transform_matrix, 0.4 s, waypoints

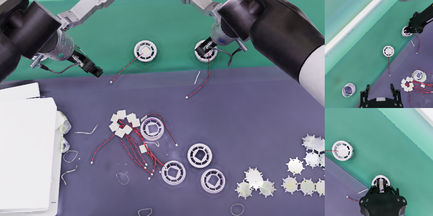R 570 -122 29, 19 16 -97, 63 -77 0, 11. L 523 163 112, 17 -19 -97, -74 -67 0, 69. Camera 172 13 976, 25 -2 -97, -7 -100 0
right matrix: 0.748 0.635 0.194 0.570 0.614 -0.773 0.163 -0.122 0.253 -0.003 -0.967 0.029; gripper: 0.011
left matrix: 0.647 -0.743 0.169 0.523 -0.719 -0.669 -0.188 0.163 0.253 0.000 -0.967 0.112; gripper: 0.069

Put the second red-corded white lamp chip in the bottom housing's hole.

right matrix: 0.744 0.640 0.193 0.571 0.618 -0.769 0.165 -0.122 0.254 -0.004 -0.967 0.037
left matrix: 0.644 -0.746 0.169 0.523 -0.720 -0.666 -0.196 0.163 0.259 0.005 -0.966 0.112
